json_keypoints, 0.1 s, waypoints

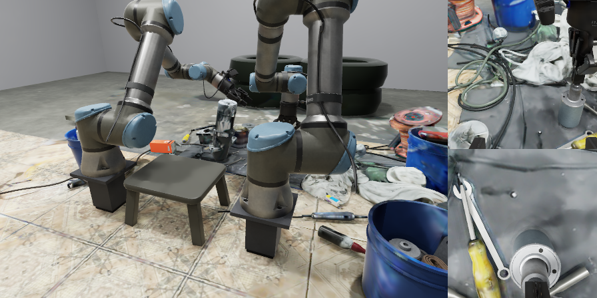R 545 -259 159, -1 0 -100, 0 -100 0, 4. L 661 -39 278, -6 -87 -50, -100 7 0, 75. Camera -655 -435 620, 85 34 -40, 37 -93 0
{"right": {"points": [546.2, -259.5, 278.6, 545.3, -247.3, 158.6, 545.3, -271.1, 158.6]}, "left": {"points": [668.5, 64.7, 337.2, 613.4, -35.8, 278.0, 708.1, -42.6, 277.6]}}

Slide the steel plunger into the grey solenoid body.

{"right": {"points": [545.5, -258.6, 252.6, 545.3, -249.0, 132.6, 545.3, -269.4, 132.7]}, "left": {"points": [667.7, 64.6, 338.0, 612.8, -35.8, 278.3, 707.7, -42.2, 277.5]}}
